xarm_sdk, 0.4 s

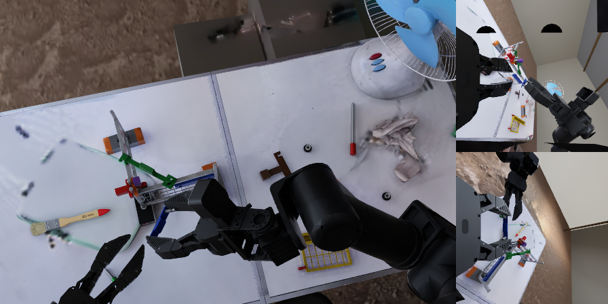R 355 83 227, 41 69 -60, 74 -64 -23, 71. L 340 150 185, 60 -77 -22, -80 -57 -17, 28. Camera 150 21 1112, 32 -11 -94, -33 -94 0
right.set_servo_cartesian([355.4, 82.8, 226.8, -159.1, -49.8, 32.9])
right.set_gripper_position(556)
left.set_servo_cartesian([339.9, 149.9, 185.4, -142.7, -73.8, -90.5])
left.set_gripper_position(218)

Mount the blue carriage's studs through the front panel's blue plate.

right.set_servo_cartesian([320.1, 78.3, 180.0, -148.1, -42.9, 28.4])
right.set_gripper_position(236)
left.set_servo_cartesian([292.9, 131.8, 152.4, -113.0, -70.2, -119.4])
left.set_gripper_position(222)
